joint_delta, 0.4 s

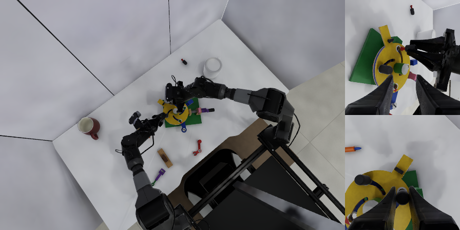R joints 31 121 -95 14 41 -29, 435 -15 135, 31 38 -87, 76 -65 -1, 17. L joints -10 111 -74 -66 56 31, 397 79 171, 15 -80 -59, -6 -60 80, 32. Camera 240 140 1022, 15 -12 -98, -63 -78 0

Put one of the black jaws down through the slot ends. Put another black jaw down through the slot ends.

R504504499492498506485 L500500502500500500500
